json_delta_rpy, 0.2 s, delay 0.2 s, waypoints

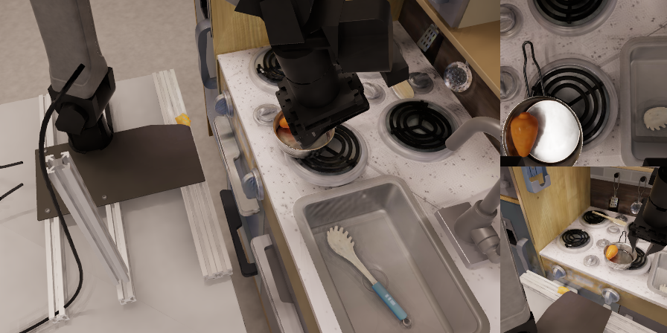R 295 -146 166, 37 9 -92, -1 -99 -10, 27. Camera 101 -533 675, 17 56 -81, 96 -29 0

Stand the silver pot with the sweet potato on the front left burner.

{"arm": {"position": {"x": -0.2, "y": 0.6, "z": -1.9}, "rotation": {"roll": -0.2, "pitch": 0.2, "yaw": 0.0}}}
